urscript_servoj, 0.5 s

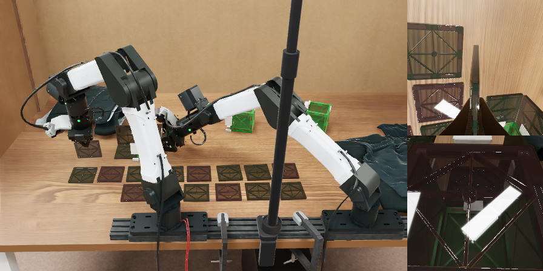R joints 50 152 119 -5 -34 -24, 360 309 45, 1 85 -53, 100 0 1, 77. L joints 47 105 77 -51 9 -48, 276 511 97, 25 2 -97, 97 7 25, 6. Camera -862 171 862, 84 -1 -54, -1 -100 0
servoj([0.8761, 2.6604, 2.0771, -0.0916, -0.5850, -0.4244]) # right
rq_move(40) # right
servoj([0.8158, 1.8381, 1.3467, -0.8900, 0.1603, -0.8292]) # left
rq_move(239) # left

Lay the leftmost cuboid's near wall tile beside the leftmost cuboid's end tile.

servoj([0.8791, 2.6588, 2.0717, -0.0851, -0.5860, -0.4206]) # right
rq_move(66) # right
servoj([1.0689, 1.8655, 1.2512, -0.6684, 0.4670, -0.5894]) # left
rq_move(255) # left
